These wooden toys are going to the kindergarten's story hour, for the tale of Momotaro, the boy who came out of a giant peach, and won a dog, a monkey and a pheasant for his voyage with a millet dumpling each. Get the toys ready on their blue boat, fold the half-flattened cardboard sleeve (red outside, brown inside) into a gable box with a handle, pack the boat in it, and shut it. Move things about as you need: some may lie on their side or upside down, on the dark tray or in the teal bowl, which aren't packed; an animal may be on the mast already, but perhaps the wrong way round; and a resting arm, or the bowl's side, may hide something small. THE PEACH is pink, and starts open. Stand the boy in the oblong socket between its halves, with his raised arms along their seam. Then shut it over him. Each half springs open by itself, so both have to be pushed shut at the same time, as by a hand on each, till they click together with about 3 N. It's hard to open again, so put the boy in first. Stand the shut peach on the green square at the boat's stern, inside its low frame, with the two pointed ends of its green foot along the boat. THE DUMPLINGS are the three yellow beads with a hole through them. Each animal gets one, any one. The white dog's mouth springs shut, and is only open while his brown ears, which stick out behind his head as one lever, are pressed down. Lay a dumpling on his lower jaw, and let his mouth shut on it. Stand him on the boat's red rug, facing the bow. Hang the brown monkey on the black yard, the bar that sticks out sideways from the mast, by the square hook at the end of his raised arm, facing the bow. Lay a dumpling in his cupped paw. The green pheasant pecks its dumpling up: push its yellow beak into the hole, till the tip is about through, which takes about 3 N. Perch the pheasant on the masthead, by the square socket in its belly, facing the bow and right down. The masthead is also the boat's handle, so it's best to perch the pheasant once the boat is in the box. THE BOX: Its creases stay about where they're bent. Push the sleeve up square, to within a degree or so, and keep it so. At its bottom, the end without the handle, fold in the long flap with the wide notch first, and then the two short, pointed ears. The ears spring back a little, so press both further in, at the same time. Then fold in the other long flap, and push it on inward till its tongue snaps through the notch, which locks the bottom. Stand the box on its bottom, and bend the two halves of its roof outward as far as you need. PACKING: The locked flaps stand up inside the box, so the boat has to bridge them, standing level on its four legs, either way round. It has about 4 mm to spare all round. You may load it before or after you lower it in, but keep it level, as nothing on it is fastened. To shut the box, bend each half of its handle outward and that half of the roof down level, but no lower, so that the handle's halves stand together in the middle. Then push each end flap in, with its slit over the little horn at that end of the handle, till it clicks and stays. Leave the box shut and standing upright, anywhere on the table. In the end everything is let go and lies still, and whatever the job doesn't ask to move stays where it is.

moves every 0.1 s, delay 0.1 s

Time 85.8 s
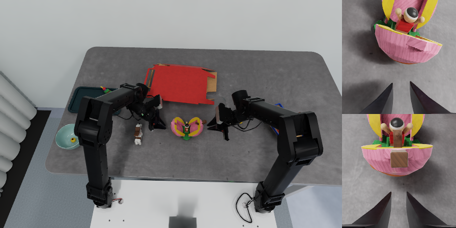C558 R547708363431573504502496600016 L494708364565573479509465407017

R494495493497498505500
R494495493497498505500
R494494493497498505500
R487494493497498505500 L508500499
R480494494496498505500 L516500499
R478491495497499505500 L519498500
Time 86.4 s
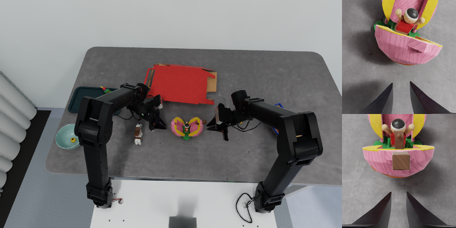C558 R544708363431572503501496600016 L497708363565573479509465407017

R482490495497500505500 L517496501
R485488495497500504500 L512493502
R485485495497499504500 L510491501
R483483494497498505500 L511490501
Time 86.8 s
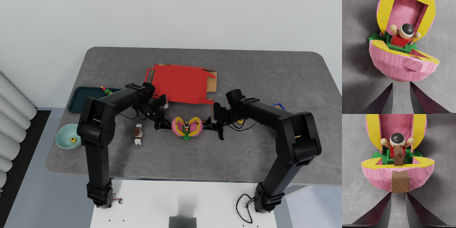C558 R541706363431573504502497600016 L501706363565573478509464407017

R483483494497498505500 L512490502
R483485493497498505500 L513491501
R483486493497498505500 L513492501
R484487493497498504500 L512493501
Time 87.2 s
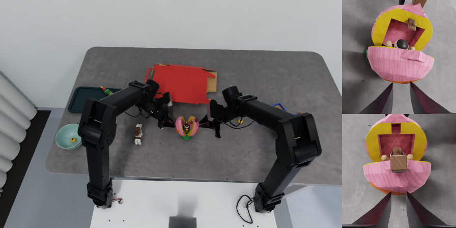C558 R536702363431572504502496600016 L505702363565573478509464407017

R485488493497498504500 L511495501
R488490493497498504500 L509497501
R488492493497499504500 L508499501
R488493493497499504500 L508500502
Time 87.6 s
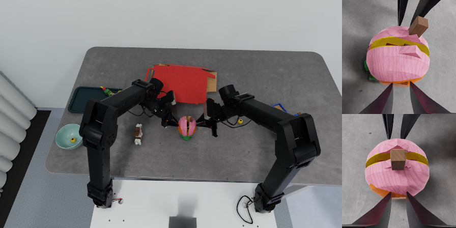C558 R534700363431572504502497600016 L508700363565573479510464407017

R488493493497498505500 L509499501
R487493493497497505500 L511499501
R485493493498497505500 L514499500501502497500
R485493493498497505500 L514499500501503497500
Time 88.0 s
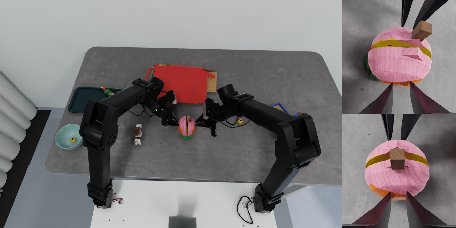C558 R532700363432573505503497600016 L509700364563574479512464408017

R488494494497497506500 L512500499502503497500
R489494494498496506500 L510501499502502497500
R489494493498496506500 L510501499502502497500
R489494493498496506500 L510501499501502497500
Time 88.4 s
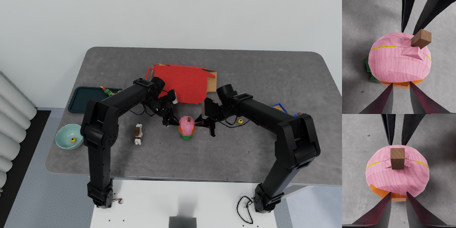C558 R532700363432573505504497600016 L509700364564574479512464408017

R489494494498496506500 L510501499501502497500
R489494494498496506500 L510500499501502497500
R489494493498496506500 L510500499501503497500
R489494494498496506500 L510501498501503497500
R489494494498496506500 L510501498502503497500
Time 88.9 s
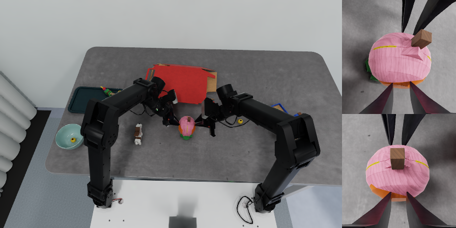C558 R532700363432573504504498600016 L509700364563574479512464408017

R489494493498496506500 L510501498502502497500
R489494494498497506500 L510501499502502497500
R489494494499496506500 L510500499502503497500
R489494494499496506500 L510500499502503497500
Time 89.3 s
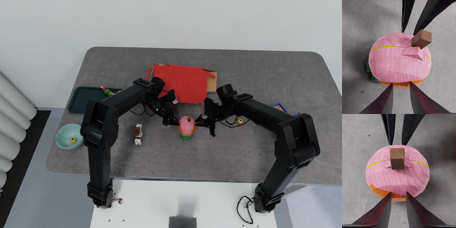C558 R532700363432573504504498600016 L509700364564574479512464408017

R489494494499496506500 L510501498501503497500
R495492494498497506500 L504498499501502497500
R500490495498497506500 L499496499502502497500
R503490495498497506500 L496496499501502497500
R502491493498497505500 L496497499
R501492491497497505500 L494499500
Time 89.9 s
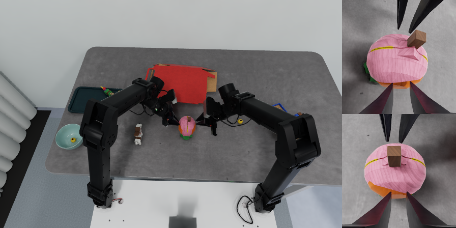C558 R534699364431572505503496600016 L508699364565573479509464407017

R501491491497497505500 L494498500
R502492492496497505500 L493497500
R502491492497497505500 L492497500
R502491492497498505500 L492497500
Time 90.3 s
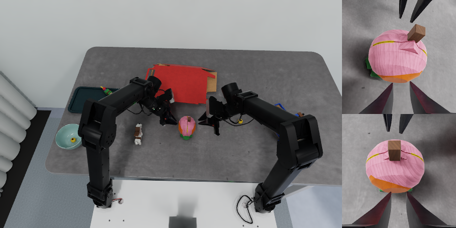C558 R537698364431572505503496600016 L506698364565573479509464407017

R500492491497498504500 L495498500
R497493491496497505500
R496495491496497505500
R495495492496498505500
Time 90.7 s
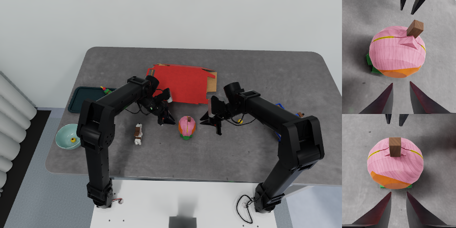C558 R538697364431572505503496600016 L504697364565573478509464407017

R495495492496498505500
R495495492496498505500
R495495492497498505500
R495495492497498505500
R494495493497498505500
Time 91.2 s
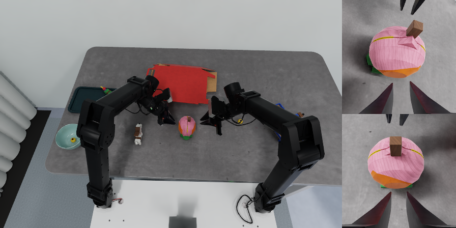C558 R538698364431572505503497600016 L504697364565573479509464407017

R494494494497498505500
R494493493497498505500
R494494493497498505500
R495494493497498504500
R495494493497498505500
R500478493497498505504 L489483497499498502500
R505461493497498506500 L477467494498497503500
R495458492497497509520 L470474485497494506515
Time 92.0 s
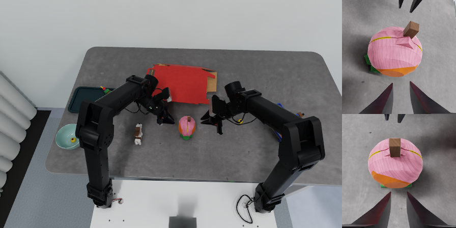C558 R540691365431572506504495600018 L501691363565573479511464407017

R481467489496496511518 L469493476495492509515
R474473488495496512510 L470506472493492511509
R481480490495497510500 L469506474493489512508
R490487492496498507500 L468504475493487513507
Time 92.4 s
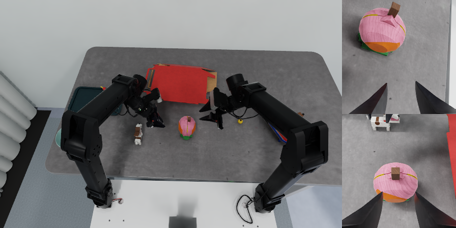C558 R534683364425566504502496600036 L490688354559578481524461411033

R495493493496498505500 L478503484495490510500
R495494493497498505500 L481503487494489510505
R495494492497498505500 L479504487493487512505
R495494492497498505500 L476503486493485514507
